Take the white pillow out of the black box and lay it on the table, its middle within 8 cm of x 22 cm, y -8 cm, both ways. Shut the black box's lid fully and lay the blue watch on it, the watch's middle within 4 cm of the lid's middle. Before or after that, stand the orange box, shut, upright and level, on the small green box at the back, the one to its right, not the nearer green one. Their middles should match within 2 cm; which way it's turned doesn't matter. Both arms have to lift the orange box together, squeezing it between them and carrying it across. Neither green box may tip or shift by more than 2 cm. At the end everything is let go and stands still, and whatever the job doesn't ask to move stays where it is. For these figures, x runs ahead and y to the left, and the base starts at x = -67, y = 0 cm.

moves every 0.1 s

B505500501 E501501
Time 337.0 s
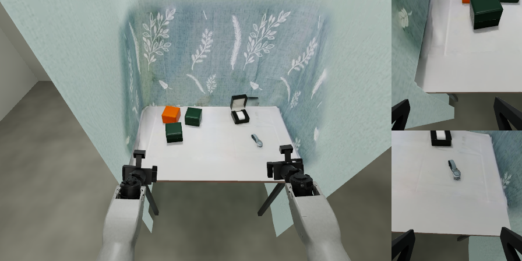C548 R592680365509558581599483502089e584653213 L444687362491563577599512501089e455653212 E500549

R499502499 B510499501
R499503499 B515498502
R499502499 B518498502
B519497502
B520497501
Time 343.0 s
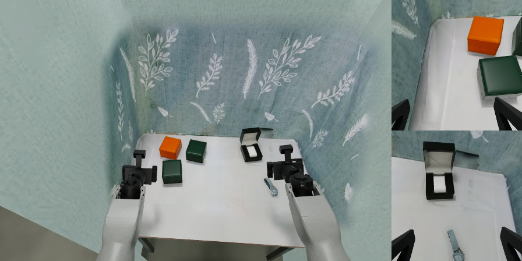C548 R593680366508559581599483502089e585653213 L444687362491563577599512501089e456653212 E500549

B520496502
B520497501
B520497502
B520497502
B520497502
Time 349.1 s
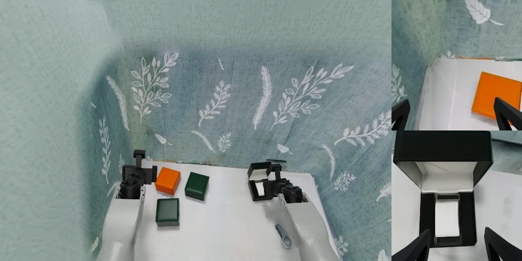C548 R588714356501579562600494506056e581653216 L442687364492563577599512500089e452653213 E500549

R496518495496499502500
R495516497496499502500
R497514497497500501500
R499511498497500501500
R498509498
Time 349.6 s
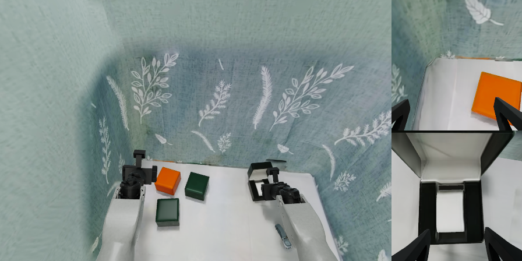C548 R587721355499582557600497507056e581653217 L442687364492563577599512500089e452653213 E500549

R497508499498500501500
R497508498
R497507499498500502500
R496508498
R497505499
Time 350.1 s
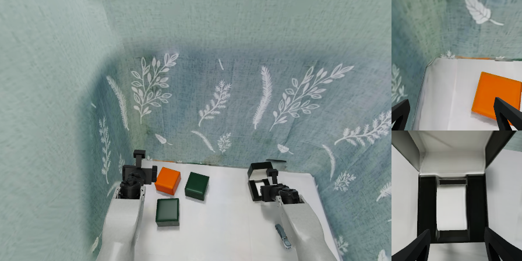C548 R586724354497583555600498507056e581653219 L442687364492563577599512500089e452653213 E500549

R498502500
R498501500
R497501500
R497500501
R498500501
R498500500
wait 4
R498508506
R496514511
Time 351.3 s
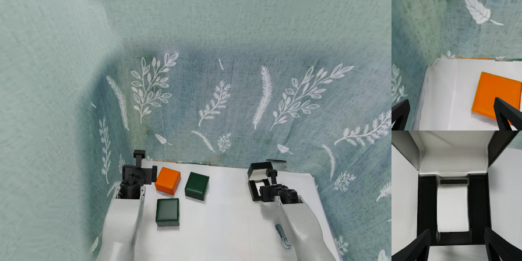C548 R586727354497584555600499507056e580653220 L442687364492563577599512500089e452653213 E500549

R496514512
R497509512
R500508509
R501508507
R500505504
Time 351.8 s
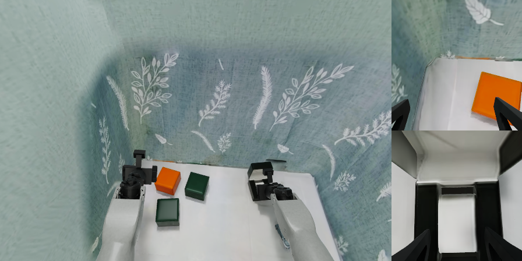C548 R584732359496583555600500507056e579652226 L442687364492563577599512500089e452653213 E500549

R500504503
R500505504
R500507505
R500506505
R500503504
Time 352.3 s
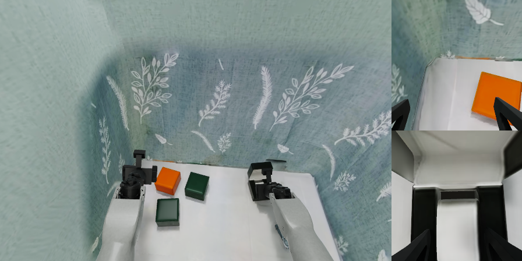C548 R584734361496583555600500507056e578652229 L442687364492563577599512500089e452653213 E500549

R500502501
hold
hold
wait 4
R501501500500499499468
R501501500500499500468
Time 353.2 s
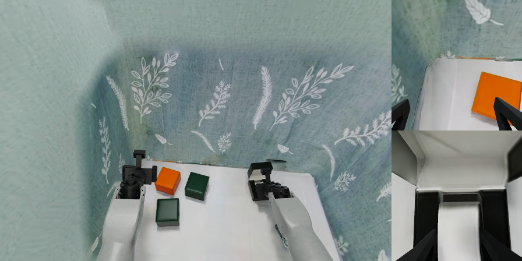C548 R583734361496583555600499508039e578652229 L442687364492563577599512500089e452653213 E500549

R503501499499500500481
R502500500499500500490
R501500500500500500490
R501500500500500500490
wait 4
R500494500
R499488500
R499483500
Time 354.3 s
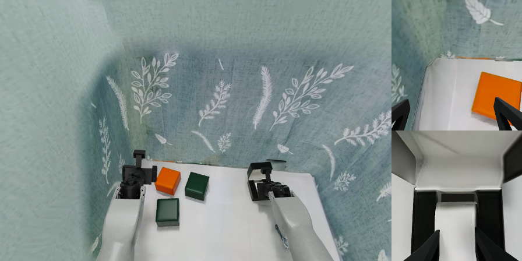C548 R583732361496584554600499508035e578652228 L442687364492563577599512500089e452653213 E500549

R500482500
R501477495
R503472492
R503470490
R505471489
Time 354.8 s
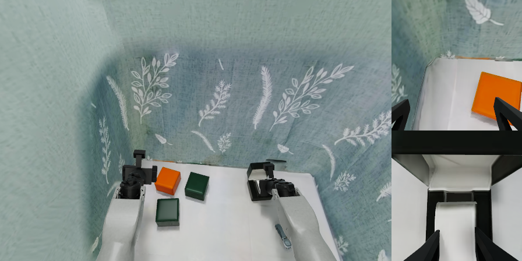C548 R583720358496584555600500508035e579653223 L442687364492563577599512500089e452653213 E500549

R505482493
R504494497
R503500499
R503499500
R503499500
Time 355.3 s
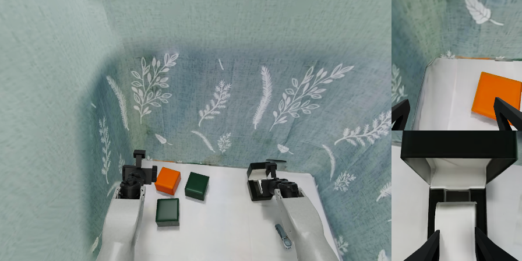C548 R583716357496583555600499508035e580653220 L442687364492563577599512500089e452653213 E500549

R502500500
hold
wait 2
R491500488
R482501477
R475505467
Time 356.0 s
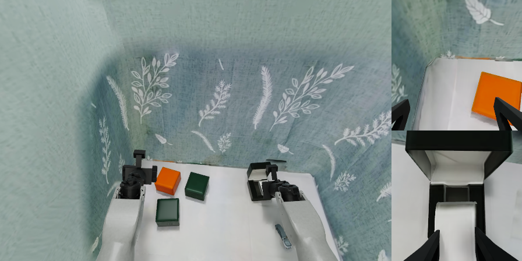C548 R582715353498583556600498507035e579653215 L442687364492563577599512500089e452653213 E500549

R478507476
R475506477
R475502474
R472499472
R478502479
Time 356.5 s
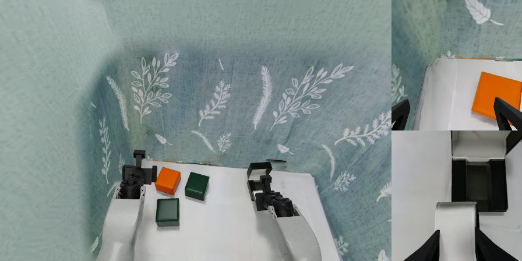C548 R572717340497583555600498508035e574653203 L442687364492563577599512500089e452653213 E500549

R477505477
R477503474
R473501471
R477501480
R478504478e494496481
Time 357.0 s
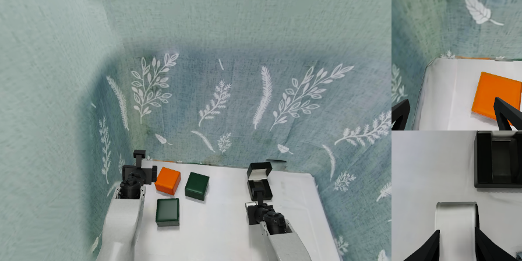C548 R563719328497584554600499508035e569652192 L442687364492563577599512500089e452653213 E500549

R478502475e495495477
R474500472
R482501479
R482506478
R478506475
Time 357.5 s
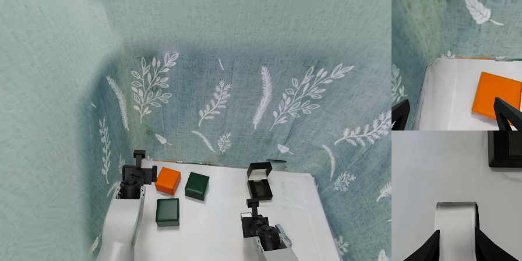C548 R556720318498584555600498508035e566649183 L442687364492563577599512500089e452653213 E500549

R472506472
R476516477e497495486
R487524487e504499497
R496524495
R505511501
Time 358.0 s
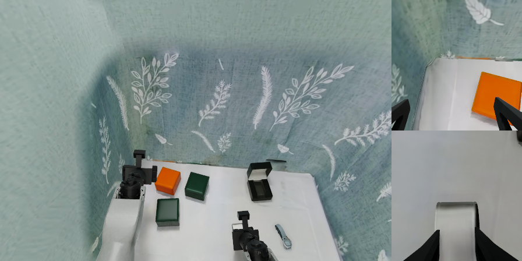C548 R547728309496584554600500508035e565648178 L442687364492563577599512500089e452653213 E500549

R502509502
R500511502
R499512501e508502506
R500510500e509502505
R501508501
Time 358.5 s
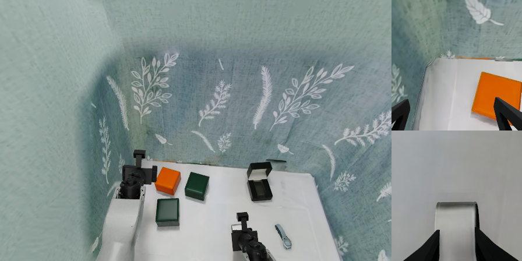C548 R547733310496584554600500508035e567648180 L442687364492563577599512500089e452653213 E500549

R502505502
R500505501
R499506501
R499507501
R499505501e505501503
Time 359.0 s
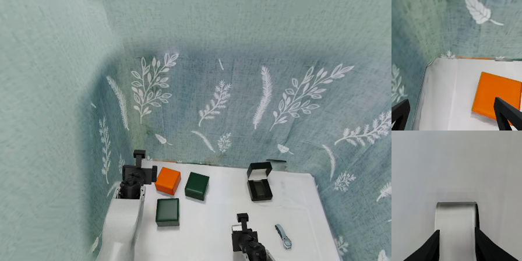C548 R548736310496584555600499508035e567649181 L442687364492563577599512500089e452653213 E500549

R499501501e505501502
hold
hold
R500500501500500500528
R500500501500500500528
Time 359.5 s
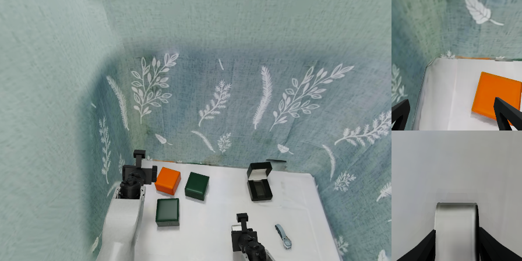C548 R547736310496584555600499508050e568649181 L442687364492563577599512500089e452653213 E500549

R499500501500500500519
hold
hold
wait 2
R500488498
R500476497
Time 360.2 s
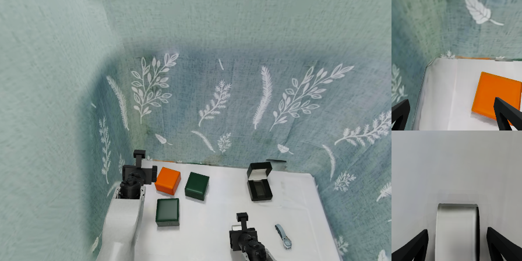C548 R547733310496584555600499508061e568649181 L442687364492563577599512500089e452653213 E500549

R500468499
R501470496
R502471495
R502471496
R502483497e508498494
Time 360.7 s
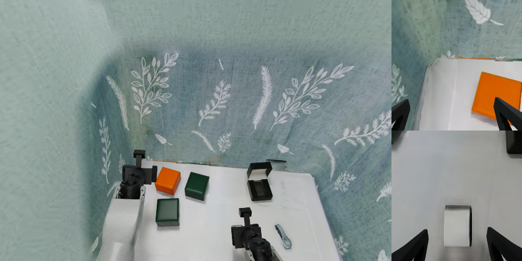C548 R547718310496583555600500508061e569647176 L442687364492563577599512500089e452653213 E500549

R502494499e507499498
R502501498
R501501499
hold
hold
R508497512502500500484
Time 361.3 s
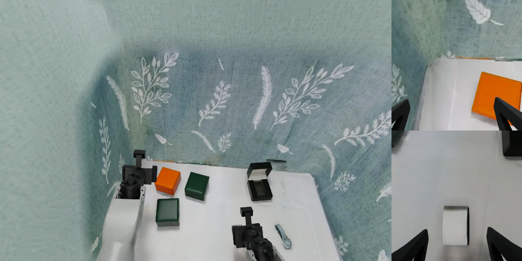C548 R548717310496583555600500508057e571647177 L442687364492563577599512500089e452653213 E500549

R515494525503500501484
R521491533504500500492
R517490528504500499500
R513491525504499500500
R513492528504499501500
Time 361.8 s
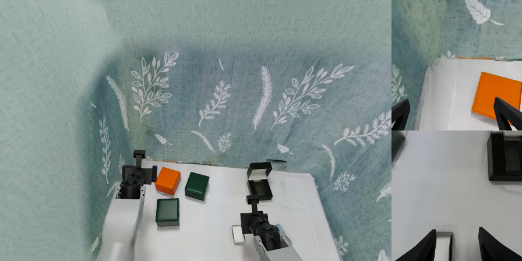C548 R555714322495580560600500508044e575650185 L442687364492563577599512500089e452653213 E500549

R518493531504500500500
R516494525503501500500
R514491527504500500500e514503520
R514491529504500501500e516503522
R520491532504500500500
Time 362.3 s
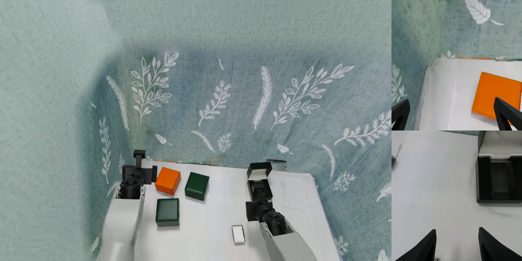C548 R562712334495577563600500508044e580651194 L442687364492563577599512500089e452653213 E500549

R517493524503500499500
R514491526504500500500
R514491529504500501500
R517492532504500500500
R515494523
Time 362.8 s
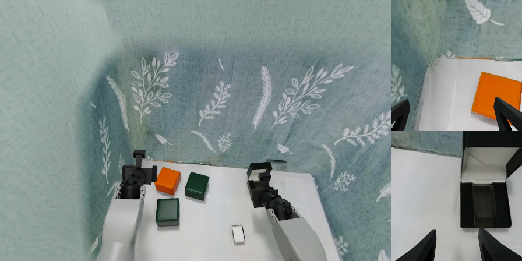C548 R570708347495574568600499508044e585652204 L442687364492563577599512500089e452653213 E500549

R515490526503500500500
R515491529504500501500
R519491533504500500500
R515492524503500500500e513498519
R513490527504500500500
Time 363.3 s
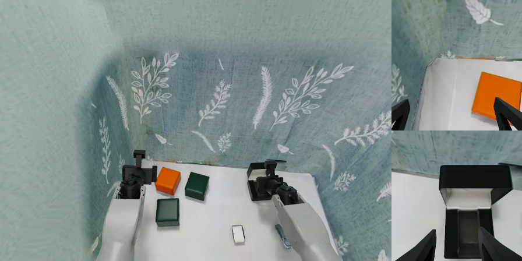C548 R578704360494570572600500508044e589652214 L442687364492563577599512500089e452653213 E500549

R515492530504500500500
R516494534504500500500
R510494524503500500500
R505493528
R501497534
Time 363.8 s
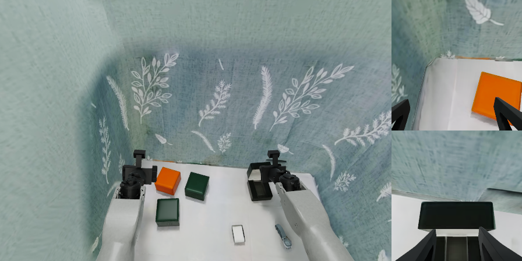C548 R583703373495567574600499508044e591651225 L442687364492563577599512500089e452653213 E500549

R500501532
R498496537
R495499539
R492502535
R490511522
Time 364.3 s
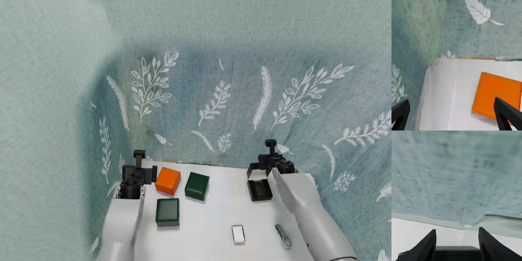C548 R585704390495566575600499507044e590648241 L442687364492563577599512500089e452653213 E500549

R490522512
R493520491
R495510476
R495500470
R499500468
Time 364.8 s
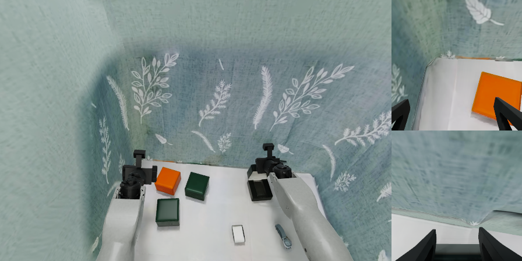C548 R582707385494565575600500508044e589649237 L442687364492563577599512500089e452653213 E500549

R501503466
R504505466
R505509466
R504513467
R504516469
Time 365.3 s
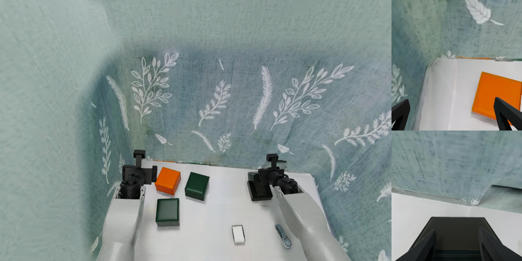C548 R583708371493565576600500509044e591651223 L442687364492563577599512500089e452653213 E500549

R505519469
R504519472
R503517475
R502515481
R502514484
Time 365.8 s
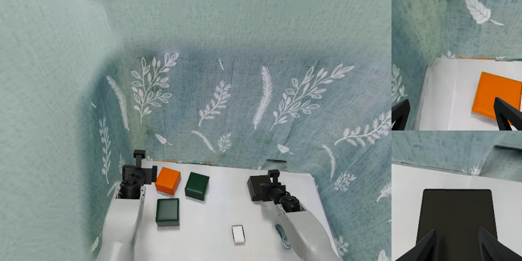C548 R584719357494567574600500508044e592651212 L442687364492563577599512500089e452653213 E500549

R503504485500500500518
R503496483500500500518
R503479480501500499510
R503470477
R501478486
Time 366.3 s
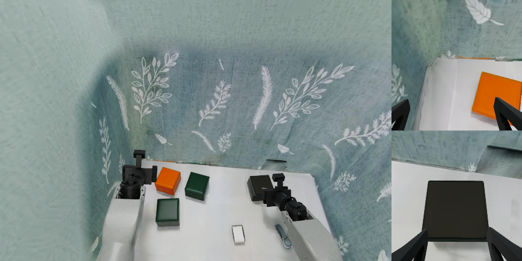C548 R585711349494566575600499508061e594650204 L442687364492563577599512500089e452653213 E500549

R501493494
hold
hold
hold
R504504487498500500500
R509509473496501499500
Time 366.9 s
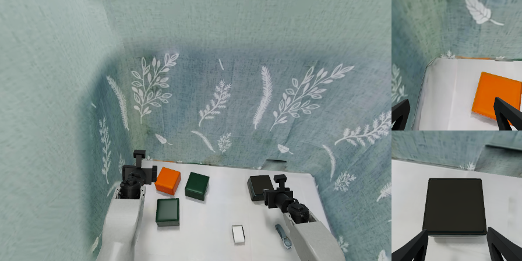C548 R586711347495567574600499508061e595650200 L442687364492563577599512500089e452653213 E500549

R511512468496501499500
R511515465495500499500
R510513465495500499500
R511510469496500499500
R510511468496500499500
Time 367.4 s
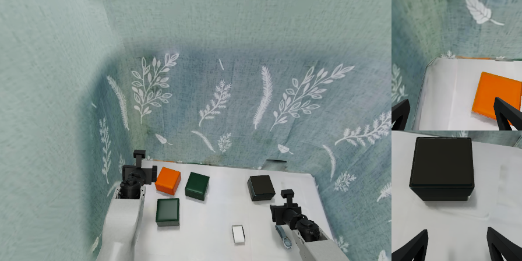C548 R591717331497572569600498507061e598647189 L442687364492563577599512500089e452653213 E500549

R510512466496500499500
R509511468496500499500
R510512467496500499500
R509511468496500499500
R509510471496500499500
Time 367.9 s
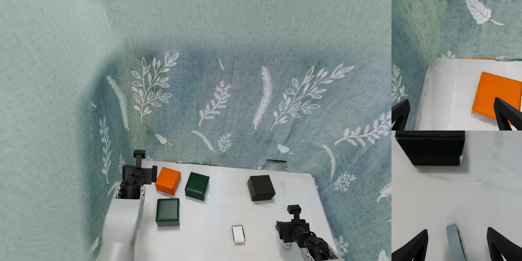C548 R596723315499577564600496507061e601643179 L442687364492563577599512500089e452653213 E500549

R506507481
R504505485
R504504486499500500500
R504503487498500499500
R504502489
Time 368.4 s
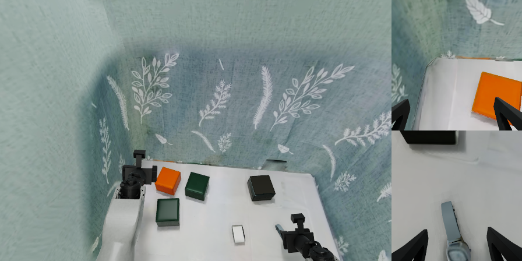C548 R598725308499579561600496507061e602641174 L442687364492563577599512500089e452653213 E500549

R503503490
R503503491
R503502493499500500500
R503502493
R503501494
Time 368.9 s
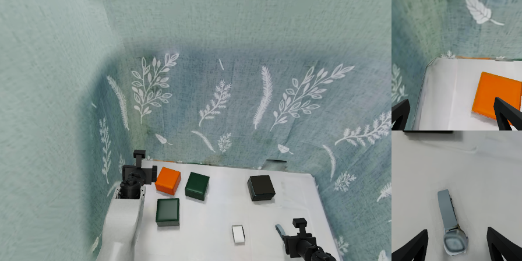C548 R600727304500580560600495506061e602640172 L442687364492563577599512500089e452653213 E500549

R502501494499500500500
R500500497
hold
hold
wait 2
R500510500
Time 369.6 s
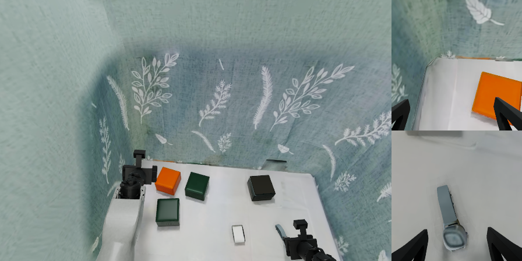C548 R600727303500581559600495506061e603639171 L442687364492563577599512500089e452653213 E500549

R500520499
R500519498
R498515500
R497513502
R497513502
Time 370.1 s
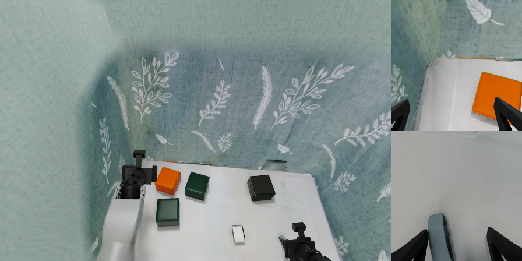C548 R601735302500581559600495507061e602640173 L442687364492563577599512500089e452653213 E500549

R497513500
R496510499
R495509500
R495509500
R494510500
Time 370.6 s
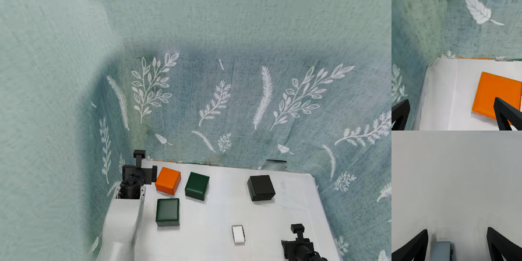C548 R602739302501581559600495507061e602641175 L442687364492563577599512500089e452653213 E500549

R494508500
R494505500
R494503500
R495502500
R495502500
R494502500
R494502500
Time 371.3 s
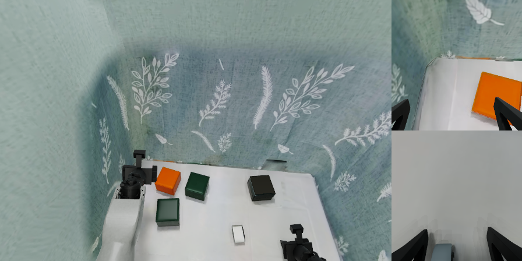C548 R602741302500581559600495507061e601642176 L442687364492563577599512500089e452653213 E500549

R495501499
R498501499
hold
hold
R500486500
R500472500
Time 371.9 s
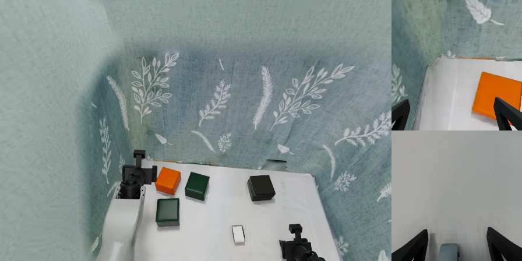C548 R600738302500581559600495507061e601641175 L442687364492563577599512500089e452653213 E500549

R500464499501499499500
R502466494
R503480479499498498500
R505491470
R505497467
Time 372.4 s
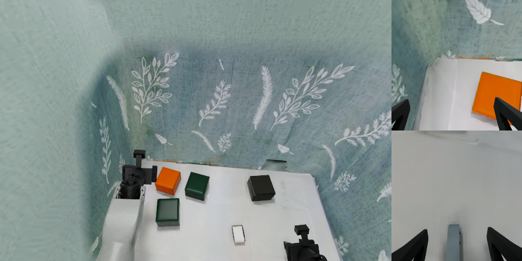C548 R599726296500580560600495508061e603637166 L442687364492563577599512500089e452653213 E500549

R504500479
R503500486
R504498490501499499500
R504497488
R504500486
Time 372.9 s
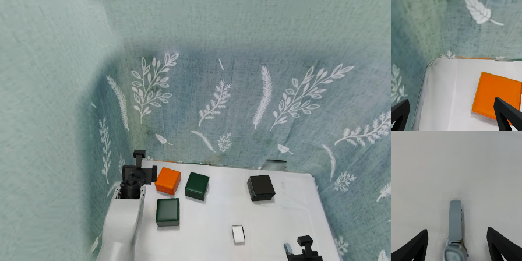C548 R599727288499581559600495508061e603633159 L442687364492563577599512500089e452653213 E500549

R503501487
R504499492
R504498494
R504498494500499498500
R504498494
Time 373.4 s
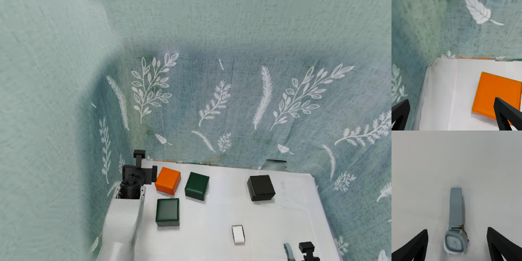C548 R599727283500581559599494509061e603631156 L442687364492563577599512500089e452653213 E500549

R503499495
R503499498
R503498501
R504498501
R503498501
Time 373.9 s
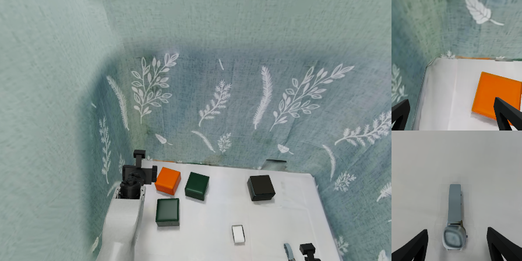C548 R600727283500581559599493509061e604630156 L442687364492563577599512500089e452653213 E500549

hold
hold
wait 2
R501512499
R501521498
R501519497
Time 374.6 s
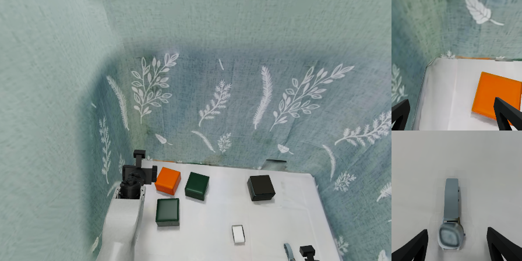C548 R601732281501581558599492509061e604631157 L442687364492563577599512500089e452653213 E500549

R498515501
R497513502
R497514502
R497513500
R496510500
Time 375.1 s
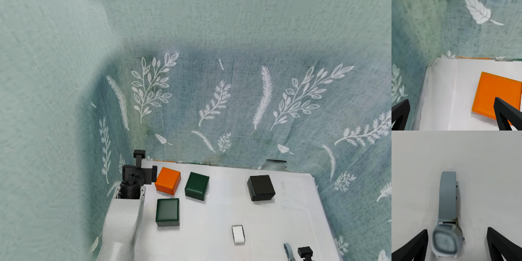C548 R602737282501581559599492510061e604632159 L442687364492563577599512500089e452653213 E500549

R495509500
R495509501
R495510501
R495509500
R494505500
